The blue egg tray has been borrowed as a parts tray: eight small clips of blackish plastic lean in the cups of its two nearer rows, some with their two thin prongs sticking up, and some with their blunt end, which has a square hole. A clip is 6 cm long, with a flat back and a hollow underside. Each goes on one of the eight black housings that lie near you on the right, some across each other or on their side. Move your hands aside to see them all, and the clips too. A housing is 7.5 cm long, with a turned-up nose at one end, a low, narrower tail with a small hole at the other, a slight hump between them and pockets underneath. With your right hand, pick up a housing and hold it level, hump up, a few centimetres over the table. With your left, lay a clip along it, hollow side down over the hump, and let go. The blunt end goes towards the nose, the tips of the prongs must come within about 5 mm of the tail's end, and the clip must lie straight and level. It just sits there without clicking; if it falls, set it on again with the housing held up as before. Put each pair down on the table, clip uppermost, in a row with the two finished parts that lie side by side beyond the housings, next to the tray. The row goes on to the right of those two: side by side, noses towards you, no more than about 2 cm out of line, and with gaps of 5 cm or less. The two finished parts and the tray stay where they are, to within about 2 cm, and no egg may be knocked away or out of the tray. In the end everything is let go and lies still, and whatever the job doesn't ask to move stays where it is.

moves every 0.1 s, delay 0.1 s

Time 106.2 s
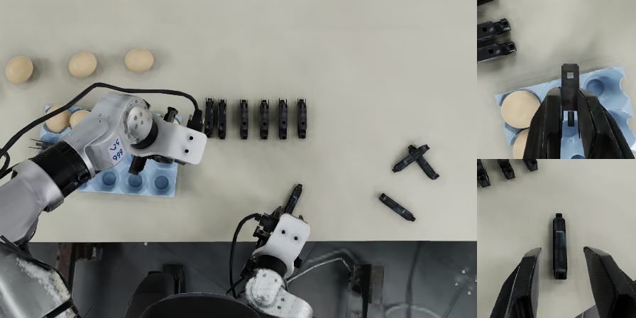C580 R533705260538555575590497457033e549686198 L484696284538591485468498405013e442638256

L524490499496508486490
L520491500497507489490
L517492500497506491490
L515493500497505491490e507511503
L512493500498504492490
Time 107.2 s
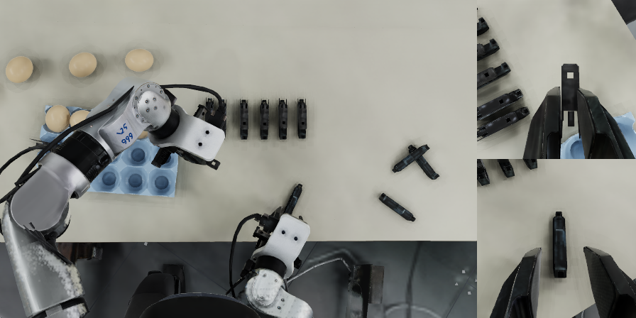C580 R533706260538555575590497457033e548686197 L495694283553579470454497411013e448645258

L507495501499502496490
L504495501
L503496501
L502496501
L502496501
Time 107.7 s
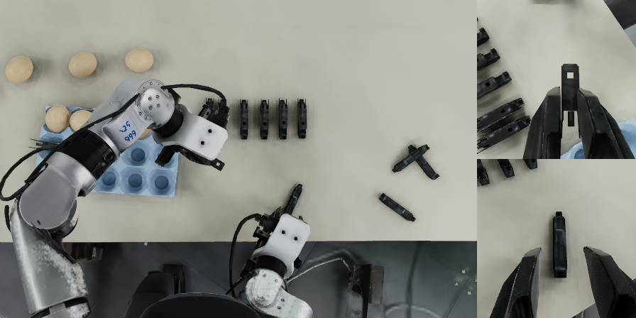C580 R533706260538555575590497457033e548686197 L496694283555577467452497412013e449646259

L503496500
L502496500
L502497500
L501498500
hold
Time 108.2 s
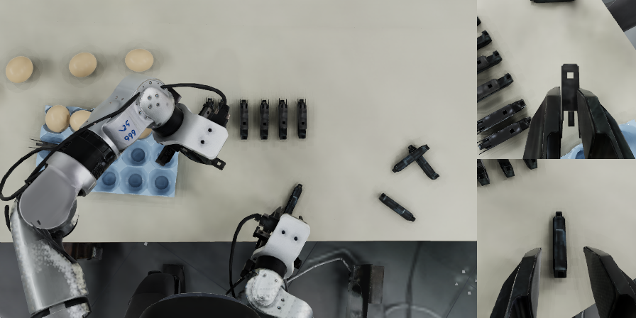C580 R533706260538555575590497457033e548686197 L497693283555576467452497412013e449646259

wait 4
R500504500500500500494
R500508500500500500494
R500514500
R500518500e491499489
R500517500e490500489
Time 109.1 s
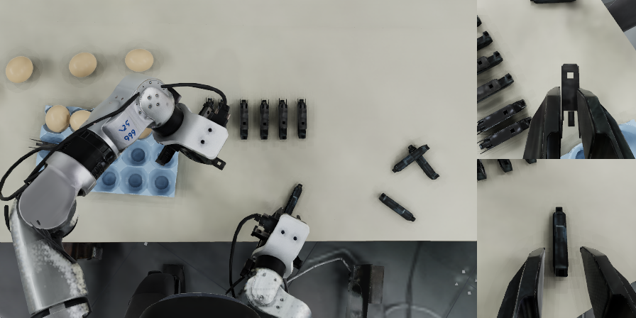C580 R532710260537555575590498457028e547685196 L497693283555576467452497413013e449646259

R501514501
R501508502
R501505500
R500502500
R500502499
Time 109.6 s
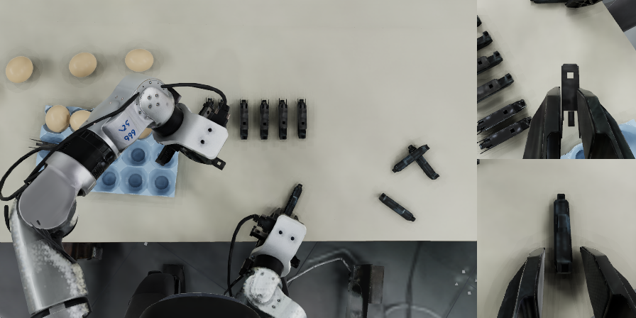C580 R533713260538554575590498456028e545685193 L497693283555576467452497412013e449646259

R500502499499500500473
R500502499499500500473
R500502499499500500488
R500502499499500500488
R500502499499500500488
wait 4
R500496500
R499490500499499499490
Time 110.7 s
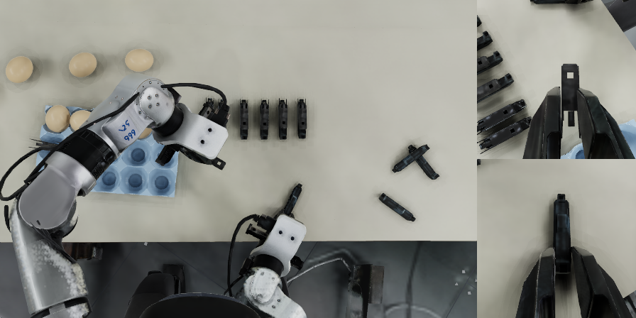C580 R533713260537554575590498457013e546685194 L497693283555576467452497412013e449646259

R494488502499492500490
R490486507501486501490
R486489510502481501490e514497507
R483491512502478502490e516496509
R482493512501477502490
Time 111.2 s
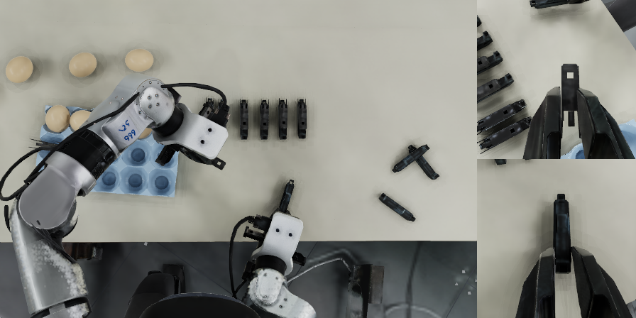C580 R530710262522556580597496476013e551684196 L497693283555576467452497412013e449646259

R482493512501476502490
R482493511501477502490 Le501495501
R483493511501477502490 Le501494501
R482493511501477502490
R482493510501477502490
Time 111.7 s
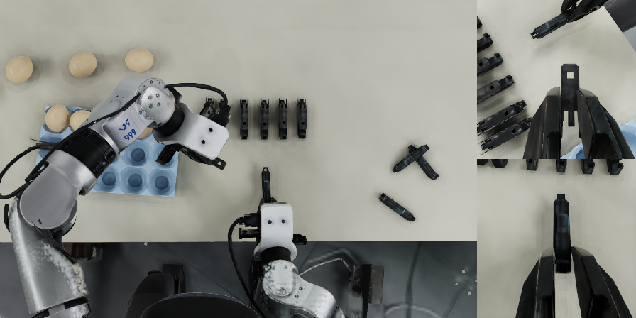C580 R523709268492556582599496513013e559681203 L497693282555576467451497413013e450645259

R483493510501477502490
R484494511501477502490
R484494511501477502490
R484494511501477501490
R485493511501477501490
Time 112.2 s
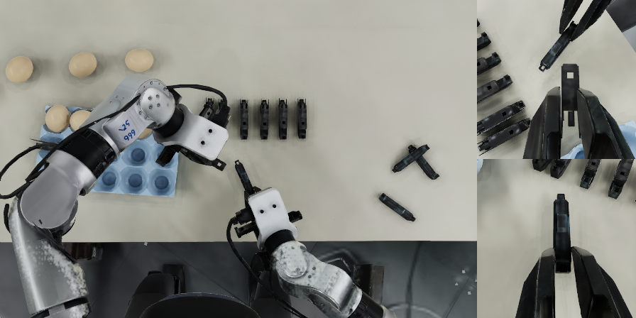C580 R516708273462556573588497548013e565676213 L497693282555576466451497413013e450645259

R485493511501477501490
R485494511500477501490
R485494512501478501490
R486493513502478501490 L495502497
R486493512502478501490 L491506494501500499490
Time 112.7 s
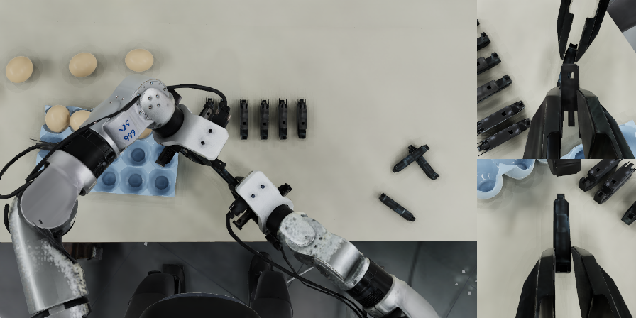C580 R508707277437557553565500576013e567672223 L496693282555576467452497412013e449645259

R491493511502484501490 L491510490
R496494509502490500490 L494512488
R497493508503494501490 L496511489
R497490509504496501490 L497510491
R498490510504497501490 L497509492
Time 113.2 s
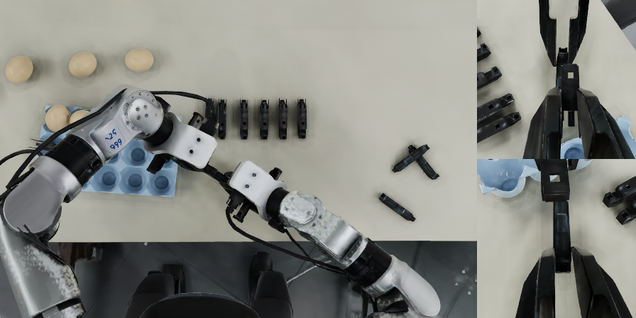C580 R505708278429557541551501586013e567670228 L493696279557576468452499412013e445645257

R498489510504498501490 L497507494500501500490
R499490509504499501490 L499507494
R499490509504500502490 L502508494
R499490509504500502490 L502508495
R500490509504500502490 L501506496
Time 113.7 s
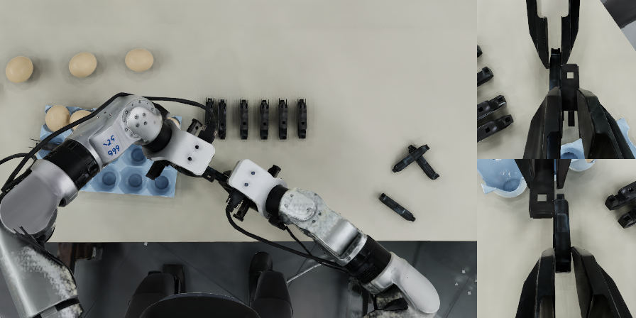C580 R504707279428557540549501587013e566670229 L493699278557576469452500412013e443646257

R500491507503500501490 L501505496
R500494505 L501504496
R500497503 L500504497
L500504497
L500504497
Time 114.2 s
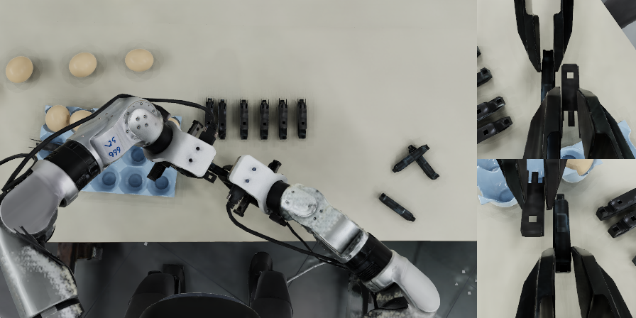C580 R504705281428555541549499587013e566670230 L493699278557576468452500412013e443646257

L500502498
hold
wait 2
L502500503
L504500506
L506501511500500499490
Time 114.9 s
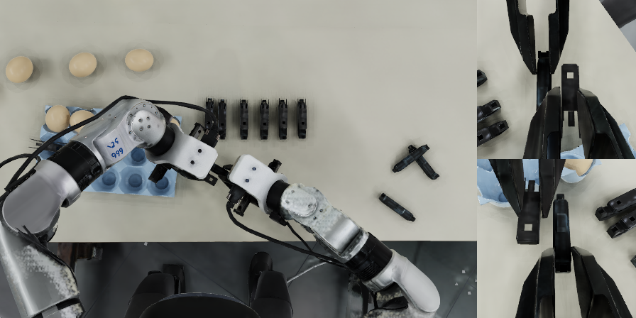C580 R504705281428555541549499587013e566670230 L494700277556576467451499413013e445647257

L505501513
L504500512499499498490
L502500509
L502501507
L501502505
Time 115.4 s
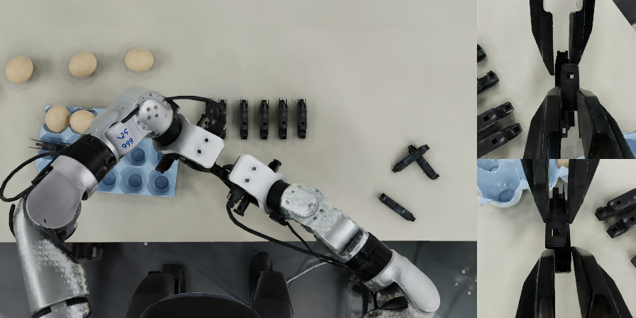C580 R504705281428555541549499587013e566670230 L497701281557575466451498413013e450650258

L501503504
L500503502
L500504502
L499503501
L499503501
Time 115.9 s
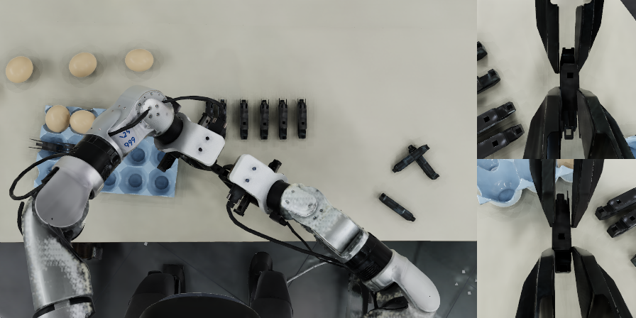C580 R504705281428556541549499587013e566670230 L497703282557575466451498413013e451652259

hold
hold
hold
hold
hold
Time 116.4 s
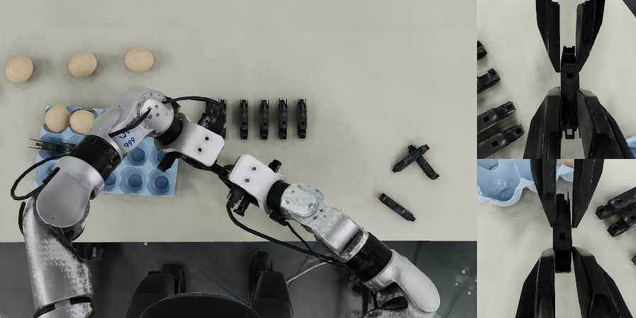C580 R504705281428556541549499587013e566670230 L497703282558574466451499413013e451652259

hold
L499500501500500501522
L500500501500500501522
L500500500500500501516
hold
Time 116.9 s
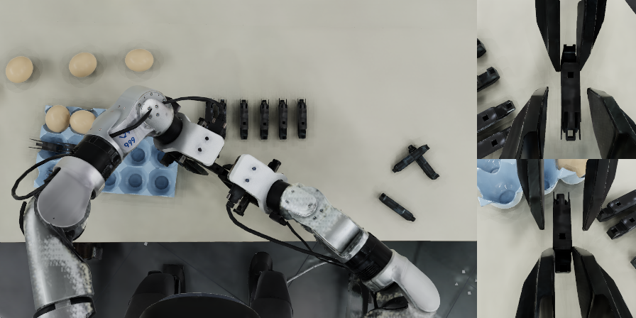C580 R504705281427555541549499587013e566670230 L497704282557575466451498413033e451652259

hold
hold
L500498501
hold
hold
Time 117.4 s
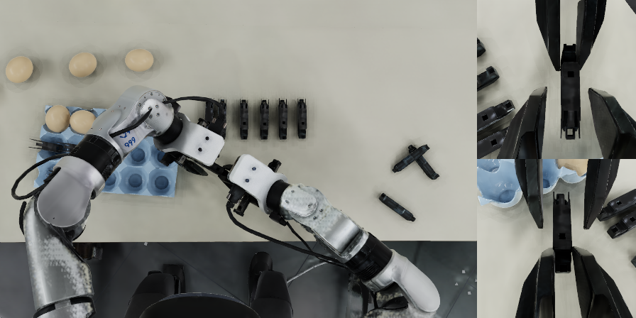C580 R504705281427555541549499587013e566670230 L497704282557575466451498413033e451651259

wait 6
L498494501
L497487502
L490481503501498501496
L486479503502497502500
L475487502504494507500
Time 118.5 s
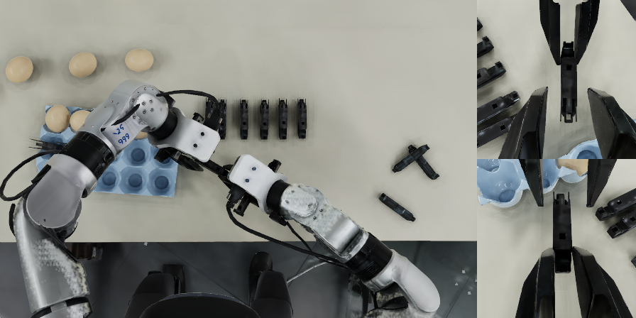C580 R504705281428555541549499587013e566670230 L492698284556577470453499411030e448647258

L468496501505492511500
L473503500504493511500
R504500501500503500490 L473505499504493511500
R508500503500505500490 L468505501505491513500
R508500503500505500490 L471504502505492511500
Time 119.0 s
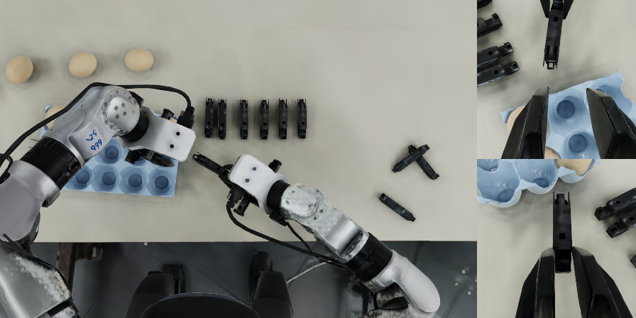C580 R505705281428555542550498587013e567670230 L480696285547586482464500407030e439640255

R515500507500510500490 L472505501504493512500
R522500510499515500490 L466504503505491513500
R521500509499513501490 L470503503504492511500
R522499511500514501490 L469504501503492512500
R526499513500517501490 L465504502503491514500
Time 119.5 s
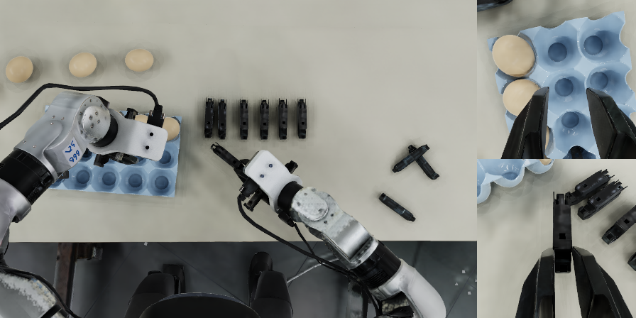C580 R513705284437555554564499577013e568670226 L465696286531595494477501403030e433635250

R523499512500515500490 L469503503503491512500
R523499512500516500490 L469504503503491513500
R527500513500518500490 L464504503503490515500
R523501510499515501490 L469503503502492513500e495503495
R525500512500516501490 L467505503502491513500e496505497
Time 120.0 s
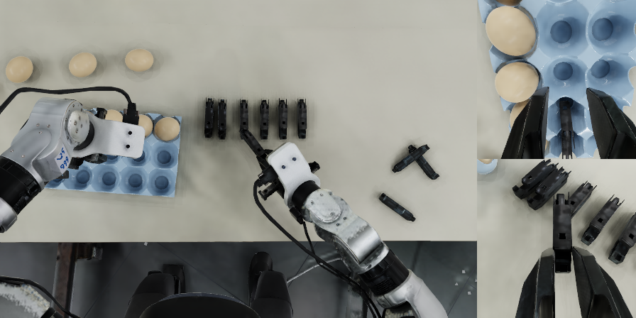C580 R523705288450555567580499560013e569670222 L451696287514599502490503401030e431633247

R531501514500520501490 L464505504502490514500
R524501510499515501490 L472503503502493511500
R525500511500516501490 L482508502501496507500
R529500513499519500490 L488511502500497505500
R536501515499523500490 L492509501500498503500
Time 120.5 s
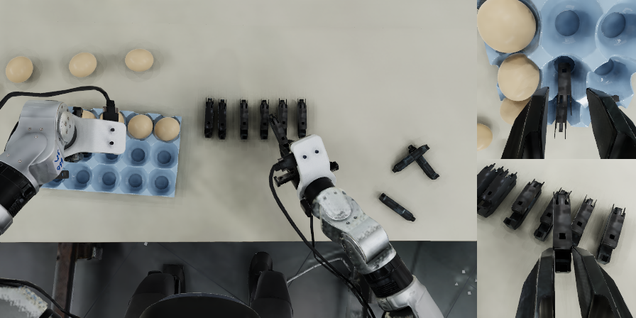C580 R533705293468555577592500539013e569671220 L441698288499600504499504400030e430634246

R537502515499523500490 L495506500
R526501510500515500490 L496503500
R523504508499514500490 L497503500
R523505508500514500490 L497503500
R520505508500512501490 L497503500
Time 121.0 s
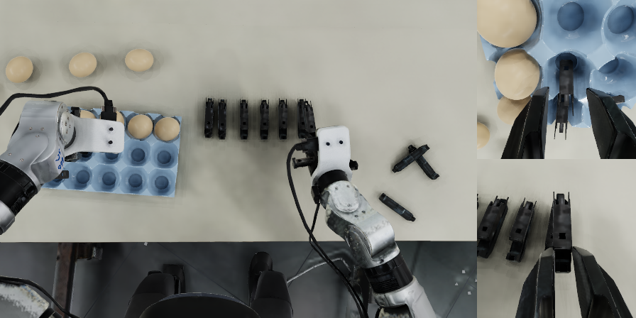C580 R546706297491556583599500511013e567673220 L440699288498600504500504400030e430635247

R514507506500508500490 L499502500
R510510504500505500490
R507511503500504499490
R506510502501503499490
R503510500
